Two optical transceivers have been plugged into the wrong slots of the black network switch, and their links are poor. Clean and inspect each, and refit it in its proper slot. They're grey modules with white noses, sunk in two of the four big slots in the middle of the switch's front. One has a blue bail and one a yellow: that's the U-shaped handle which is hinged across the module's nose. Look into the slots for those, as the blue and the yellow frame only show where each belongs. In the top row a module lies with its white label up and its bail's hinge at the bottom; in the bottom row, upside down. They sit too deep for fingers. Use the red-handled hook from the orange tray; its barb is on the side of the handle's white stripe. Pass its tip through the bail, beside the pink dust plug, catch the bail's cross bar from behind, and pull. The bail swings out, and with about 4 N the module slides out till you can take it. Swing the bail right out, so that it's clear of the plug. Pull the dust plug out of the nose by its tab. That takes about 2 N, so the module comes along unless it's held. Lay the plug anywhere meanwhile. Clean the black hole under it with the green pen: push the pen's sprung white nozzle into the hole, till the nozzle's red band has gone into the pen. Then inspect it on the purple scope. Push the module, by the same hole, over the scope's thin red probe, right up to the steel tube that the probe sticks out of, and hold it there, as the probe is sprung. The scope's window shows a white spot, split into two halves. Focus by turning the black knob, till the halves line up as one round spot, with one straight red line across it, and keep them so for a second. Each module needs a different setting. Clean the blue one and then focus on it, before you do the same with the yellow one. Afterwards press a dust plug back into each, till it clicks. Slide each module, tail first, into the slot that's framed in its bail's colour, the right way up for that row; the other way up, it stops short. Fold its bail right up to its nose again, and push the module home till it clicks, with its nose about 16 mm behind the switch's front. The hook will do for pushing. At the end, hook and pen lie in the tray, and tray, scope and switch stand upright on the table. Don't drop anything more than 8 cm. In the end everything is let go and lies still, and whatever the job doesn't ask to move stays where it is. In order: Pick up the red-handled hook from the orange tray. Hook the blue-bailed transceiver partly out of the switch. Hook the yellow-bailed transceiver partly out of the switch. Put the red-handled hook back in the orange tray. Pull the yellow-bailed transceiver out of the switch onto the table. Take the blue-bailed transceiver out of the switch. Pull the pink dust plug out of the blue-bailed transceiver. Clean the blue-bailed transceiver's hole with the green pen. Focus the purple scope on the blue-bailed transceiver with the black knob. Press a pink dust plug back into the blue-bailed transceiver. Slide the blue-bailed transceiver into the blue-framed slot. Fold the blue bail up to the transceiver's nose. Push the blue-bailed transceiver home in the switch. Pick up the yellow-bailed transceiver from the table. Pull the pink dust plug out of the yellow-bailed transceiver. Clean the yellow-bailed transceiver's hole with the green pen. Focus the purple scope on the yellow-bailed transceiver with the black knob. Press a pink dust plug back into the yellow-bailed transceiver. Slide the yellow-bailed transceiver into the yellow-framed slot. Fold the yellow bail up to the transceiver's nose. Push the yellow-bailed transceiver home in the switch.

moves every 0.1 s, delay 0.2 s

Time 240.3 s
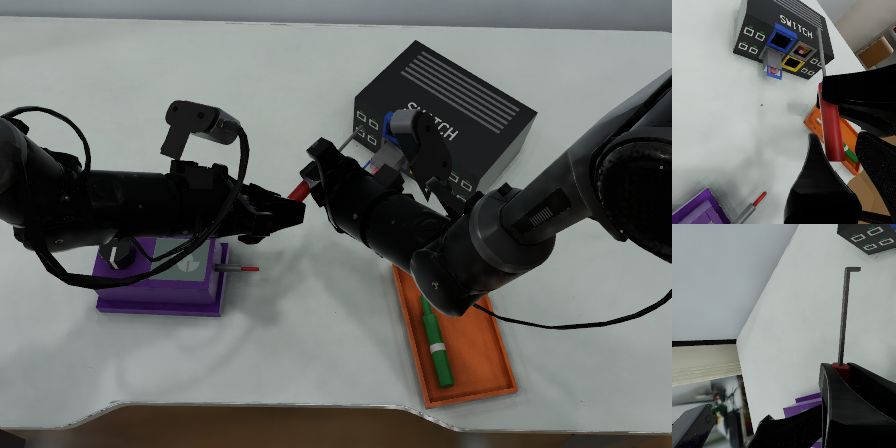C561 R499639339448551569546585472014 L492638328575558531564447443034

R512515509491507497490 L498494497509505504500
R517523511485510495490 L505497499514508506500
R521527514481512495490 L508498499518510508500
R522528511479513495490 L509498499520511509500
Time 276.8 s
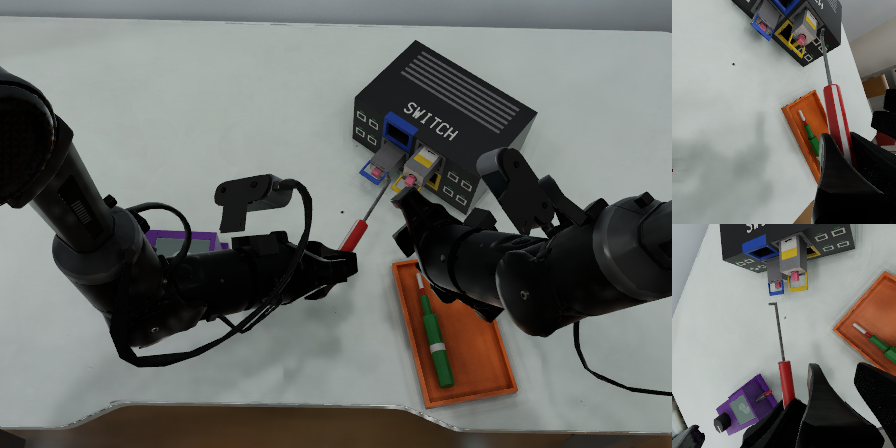C561 R523641320470580553562558447033 L508647318573557538567431473014

R486489509505497502500 L500489509499498496490
R487495510504497502500 L500491508
R488498511504498501500 L500492507
R489501510503498501500 L500492507503499499490
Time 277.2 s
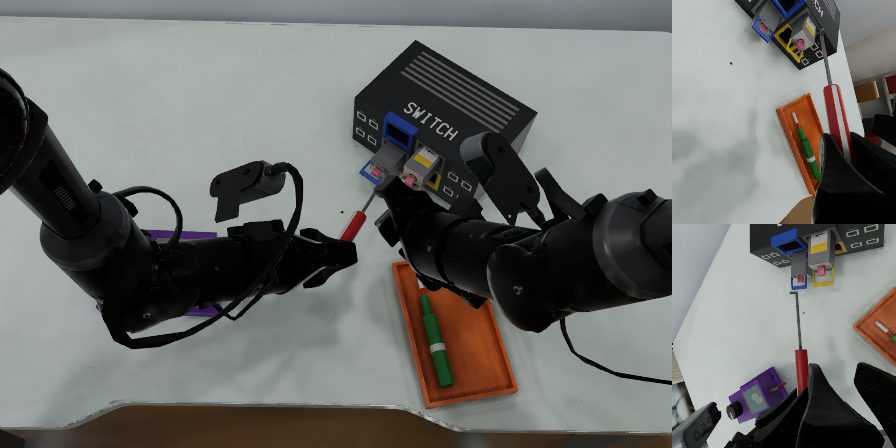C561 R519637322466576555563562453033 L508646318574556537566428478014

R490503509502498501500 L500492507503499499490
R490503509 L501492507503499499490
R492502508 L501493507503500499490
R494501507 L501493507503500499490
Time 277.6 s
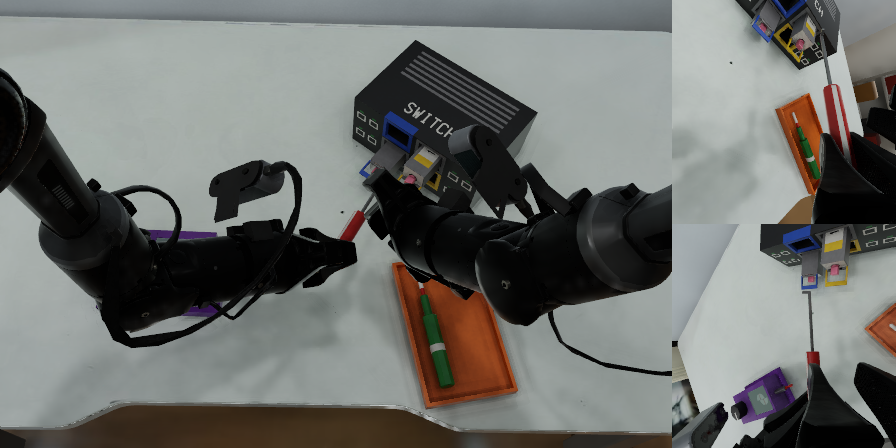C561 R516638324465575555563563455033 L508645318574556537565428478014

R496501506 L501493507503499499490
R497500505 L500493507503499499490
R497500504 L500493507503499499490
R497500504 L500493507
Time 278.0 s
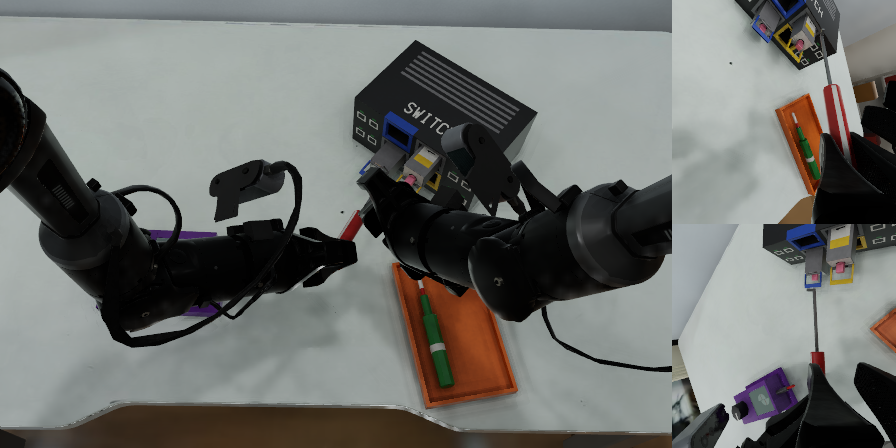C561 R516638324464575555563563455033 L508645319574556537565428478014

R497500504 L500493507
R497500505 L500493507
R497500505 L500493507
R497500505 L500493507
R497500504 L500493506
R497500504 L500495505
R498500503 L500497504
R498500503 L500498503
R498500503 L500498503
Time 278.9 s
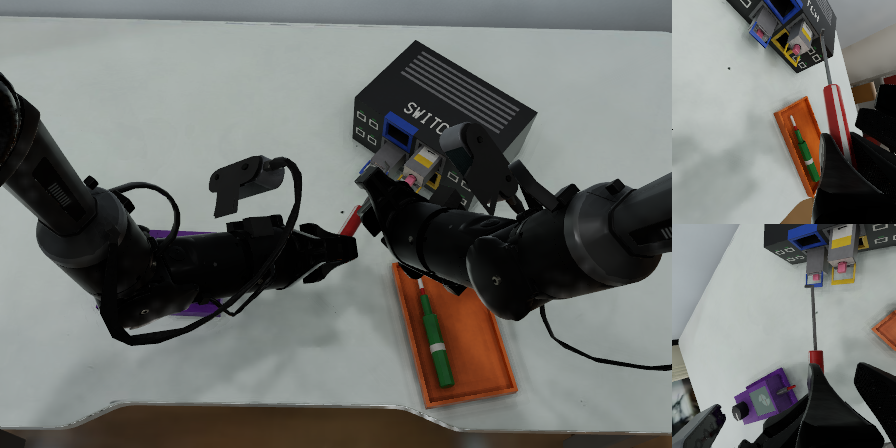C561 R515638324464575556563563455033 L508644319575555538565428476014

R498500503 L500498503
R498500503 L500498503
R498500503 L500498503
R498499503 L500498502
R498499503 L500498501
R498500503
R498500503
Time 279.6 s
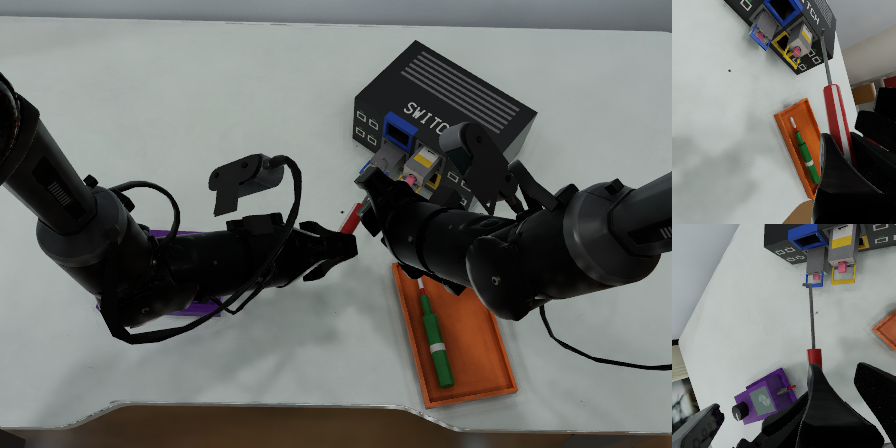C561 R515638325464575556563563455033 L508644320574555538565428476014

R498500503
R499500503
R495503507503499500500
R491505511504499501500
R489506513504498501500
R491504512504498501500
R493504509502498501493
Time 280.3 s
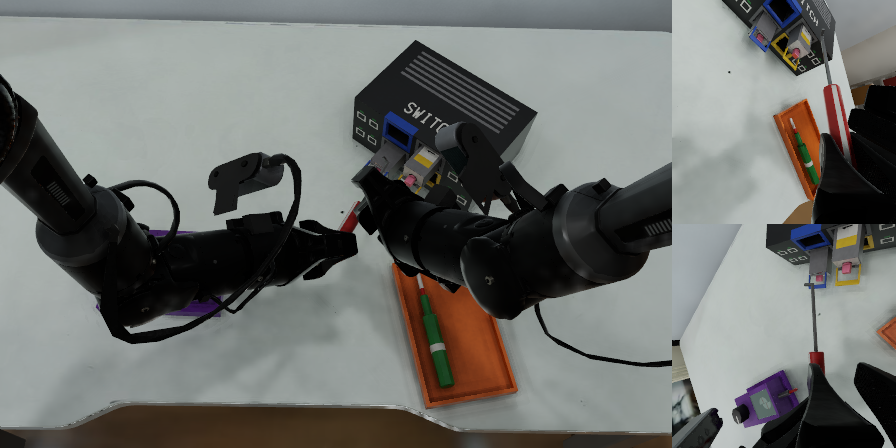C561 R514640327464574557563564457033 L508644320574555539565428476014

R494505508502499500493
R495505509501500500495
R495506509
R496505509
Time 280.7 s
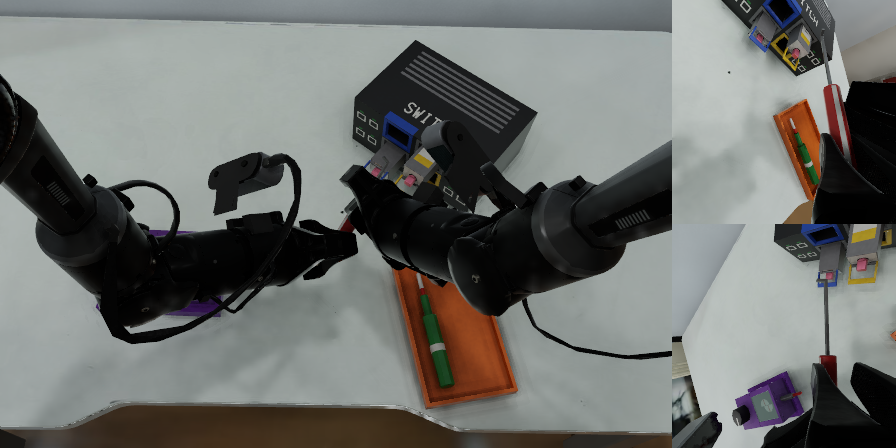C561 R511642328462573557564565459026 L508644320574554539565428476014

R498504507
R499502506
R500500505
R500500504
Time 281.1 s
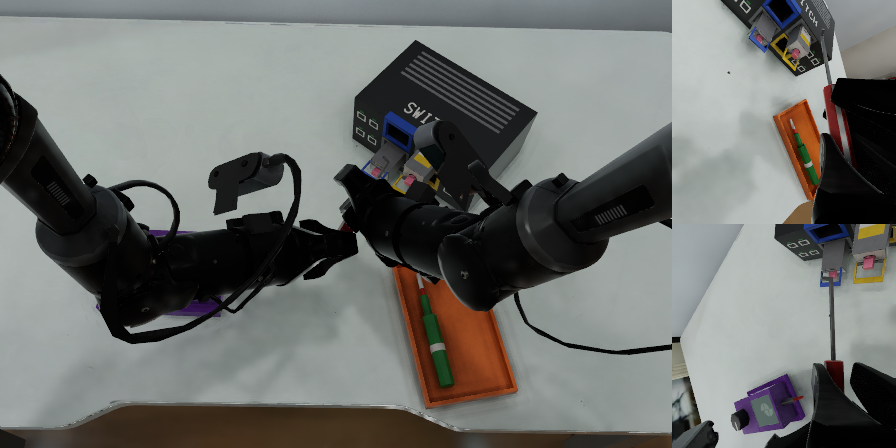C561 R511643329463573557564565459026 L508644320575554539565428476014

R500500504
R500500504
R500500504
R500500504
R500500504
R500500503
R500500502
hold
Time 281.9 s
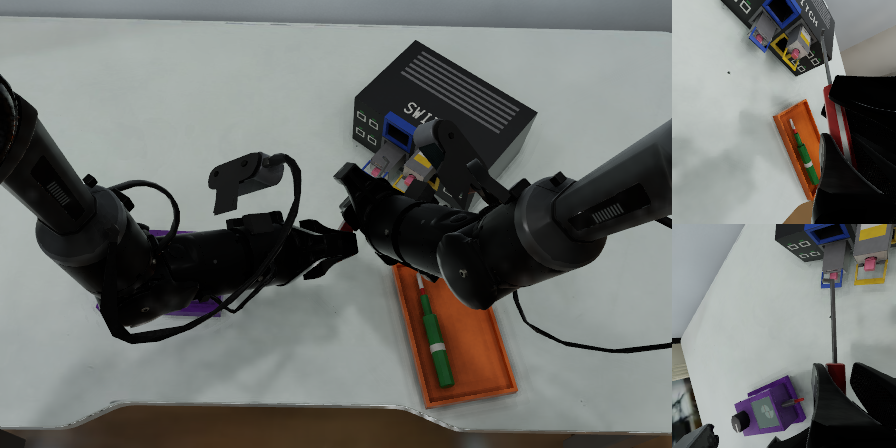C561 R510643330463573558564565459026 L508644320575554539565428476014

hold
R500500501500500500474
R500500501500500500474
R501500500500500500487
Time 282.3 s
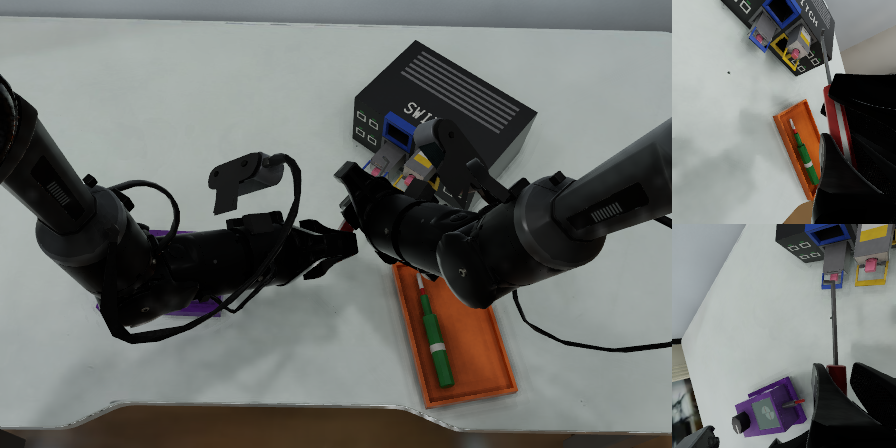C561 R510643331462572558564566460014 L508644320574554539565428476014

R501500500500500500487
R501500500500500500487
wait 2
L500501500500501500522
L500501500500501500522
L500500500500500500517
hold
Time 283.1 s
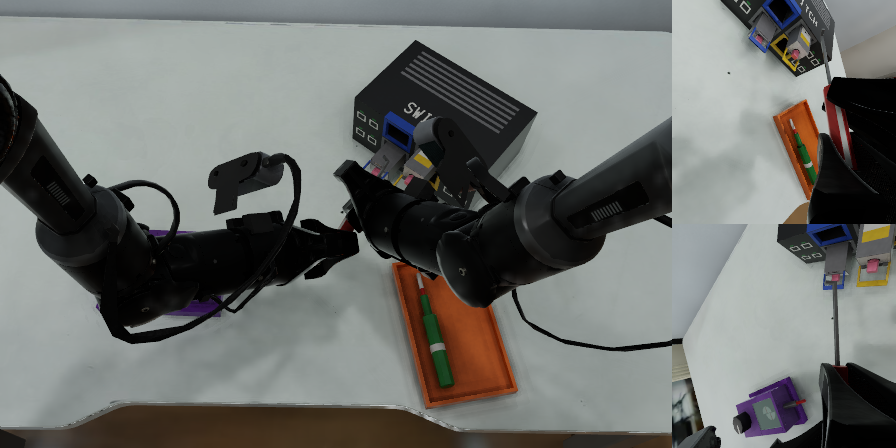C561 R511643331462572558564566460013 L508643320574554539565428476032

hold
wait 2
L493497495
L486493491500501500500
L481490489
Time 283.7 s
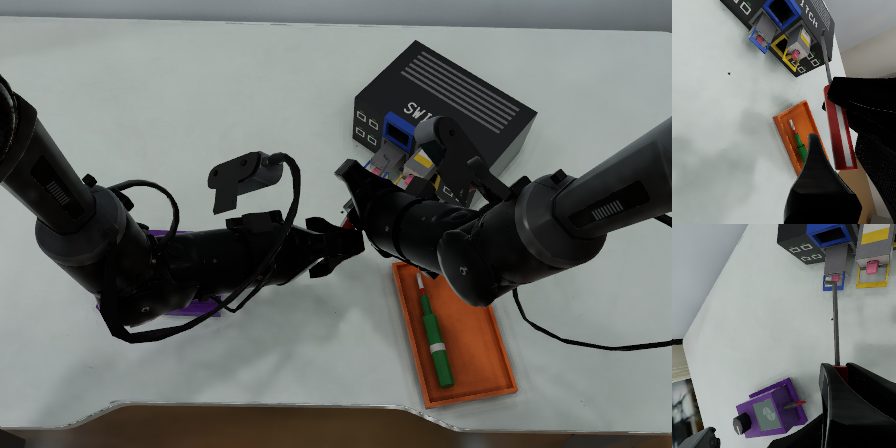C561 R511643331462572558564566460013 L507643320574554539565428476034

L480488488
R507507496501497495490 L486496501503501504500
R515513493502494489490 L493505512507501508500
R524520489502490483490 L496514523511501513500
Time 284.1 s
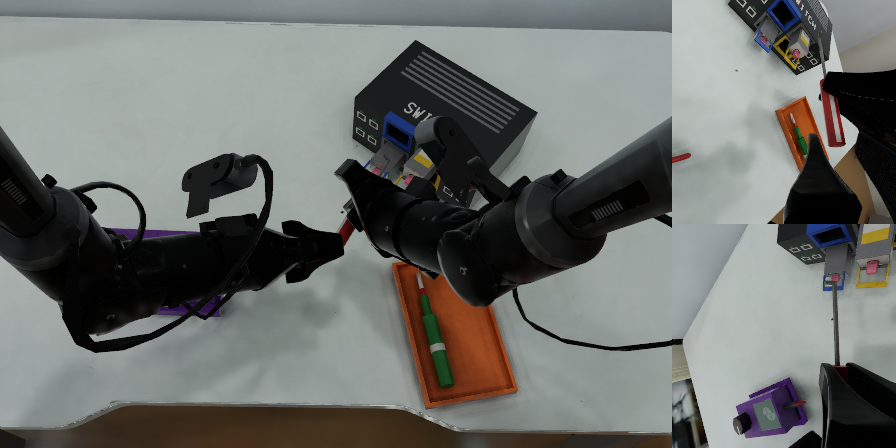C561 R511644330463573558566565461013 L502640318574554540566429475034

R529524487502488480490 L496519531512500516500
R533525486501488480490 L495525533512500518500
R533525485501487479490 L494527531511500519500
R533523485501487480490 L494528529510501520500
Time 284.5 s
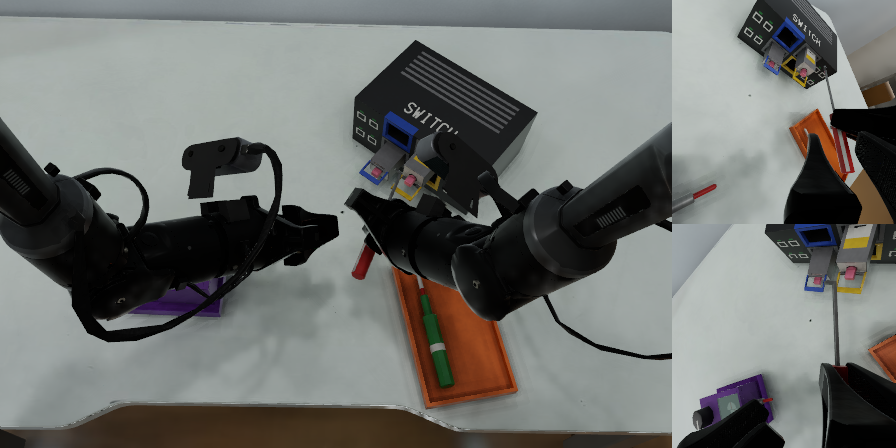C561 R518649326469578555581552472013 L501642327568557547573441465034

R533521484501486480490 L494528528509501520500
R534520483500486480490 L495527525507501519500
R533519482499485480490 L496526521506502518500
R533519481498485481490 L497520512503501513500
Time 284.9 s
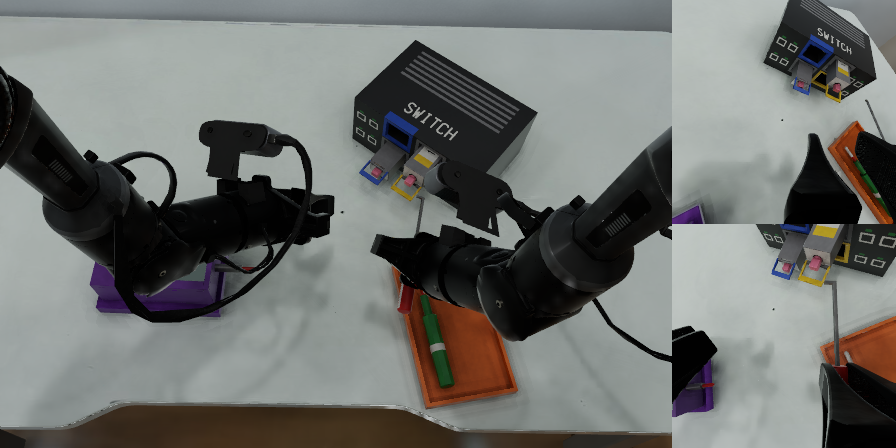C561 R528656320477583551593533487013 L499649337556562554582462458034

R532518481498485482490 L498514504500501508500
R524512486498490487490 L499510498498500504500
R521510488498491489490 L500508497498500502500
R520509488498492490490 L501508497
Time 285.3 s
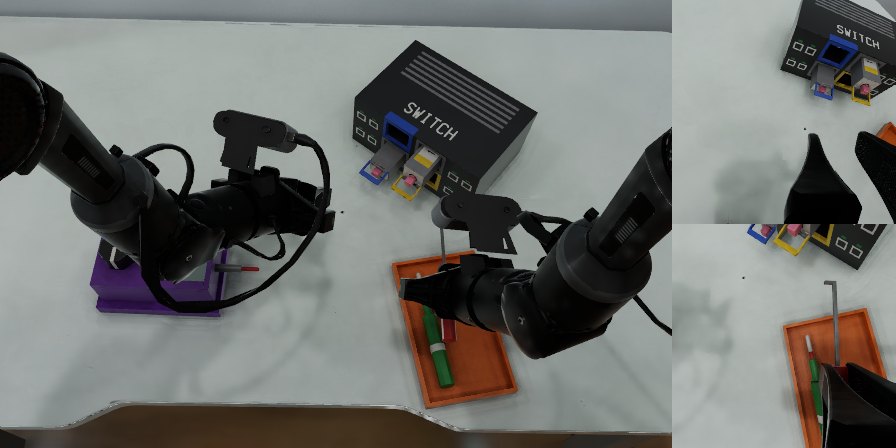C561 R537661314485588546599514505013 L498652341551565557585472456034

R520509488498493490490 L501508497
R517508489498494491490 L501507497
R513509493498496494490 L501507497
R509510495499498496490 L501507497
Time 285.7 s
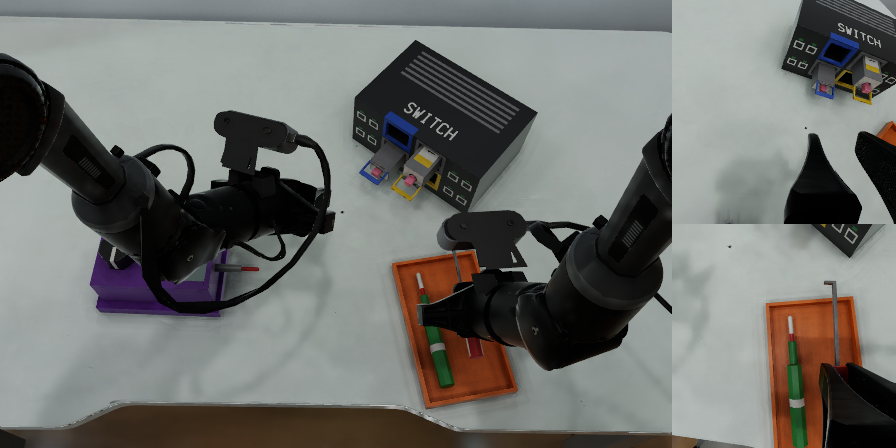C561 R542663311489590543599505514013 L498652341550565557585473456034

R507510496499499497490 L501507498
R506510496499499497490 L501507497
R505510496499498497490 L501507498
R505510496499498497490 L501507498
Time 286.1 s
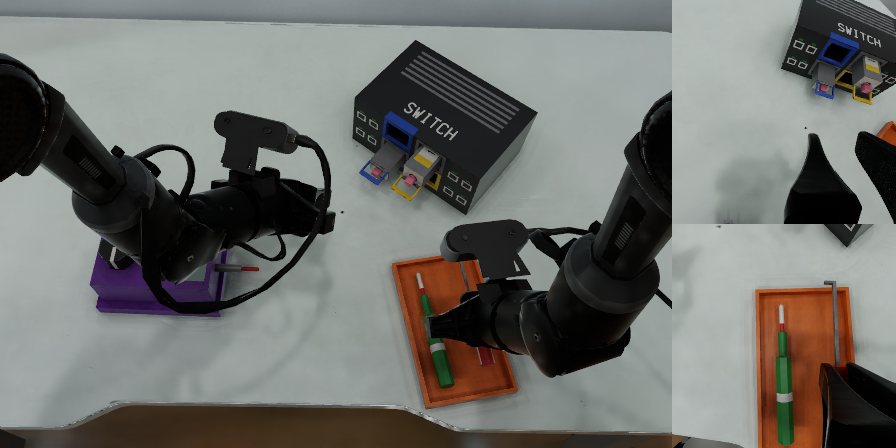C561 R544665310491590542599503516013 L498652341550565557585473456034

R504508497 L501507497
R502505498 L501507498
R501503499 L501507497
R501502499 L501507497
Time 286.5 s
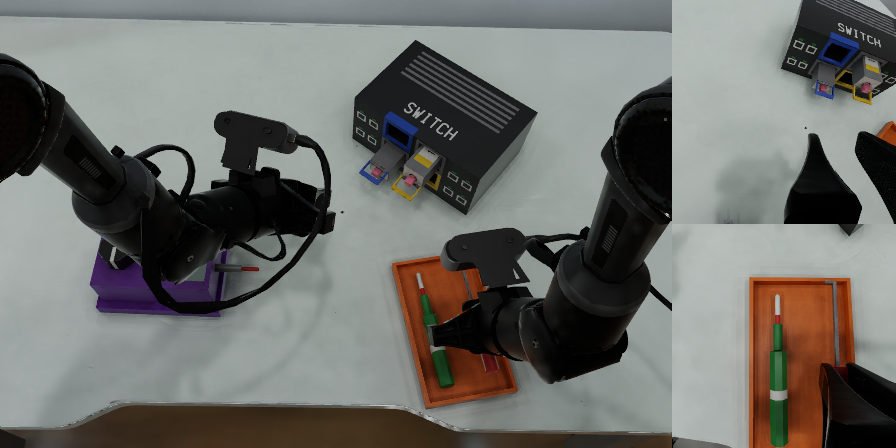C561 R545668309492591542599500517013 L498652341550565557585473456034

L501507498
L501507498
L500507498
L501507498
L501507498
L501507498
L500507498
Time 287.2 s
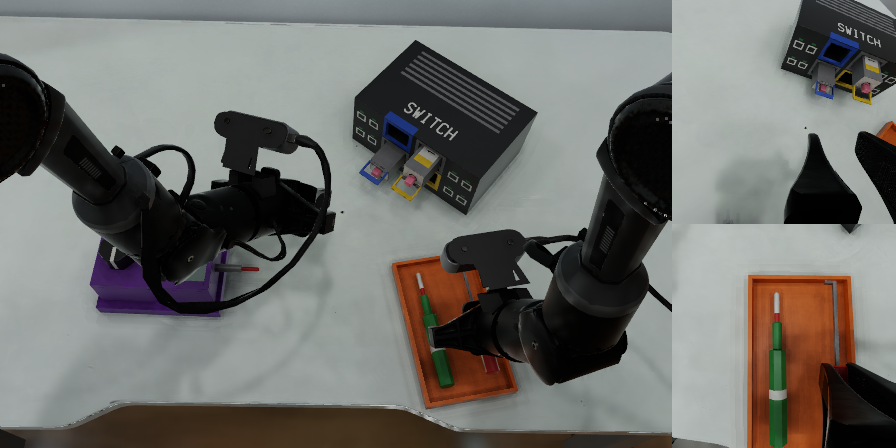C561 R545668309493591541599500517013 L498652341550565557585473456034

L501507498
L500506497
L500505498
L500505498
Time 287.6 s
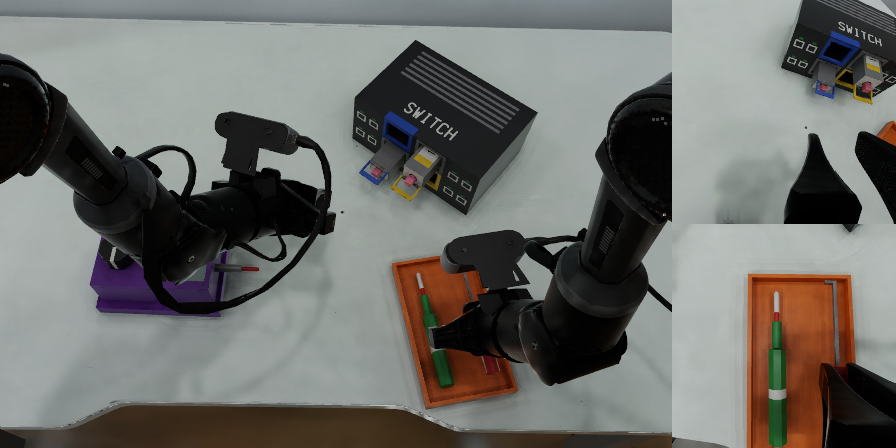C561 R545668309493591541599500517013 L498653341550566556585473456034

L500505498
L500505498
L500505498
L500505498
L501503498
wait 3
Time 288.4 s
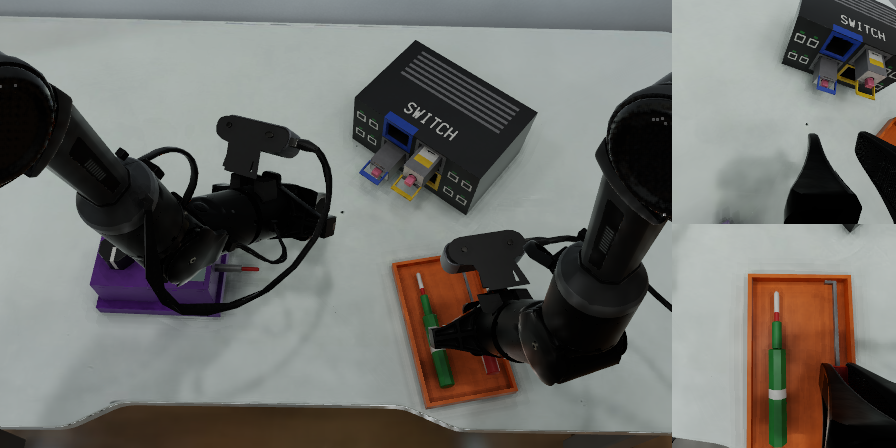C561 R545668309493591541599500517013 L499654340550567556585473456034

hold
R498507500 L511499507503503503506
R496513499 L523498514507505507505
R496515500 L534496517510508510510
R495512503 L539495516510509511508
R494508504 L535496512509508509505
